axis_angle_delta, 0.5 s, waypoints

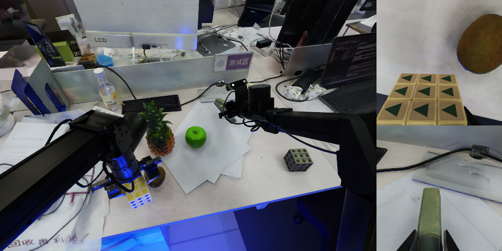R 583 -233 89, 84 21 -50, 23 -97 0, 22. L 309 125 100, -1 0 -100, 27 -96 0, 56. Camera 75 25 603, 64 -12 -76, -19 -98 0

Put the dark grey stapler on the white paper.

right position: -14.0 1.7 -0.4; rotation: -0.02 -0.08 -1.00 14.0; gripper: 0.9
left position: -1.7 -10.1 1.6; rotation: 0.00 -0.01 1.00 0.5; gripper: 4.5
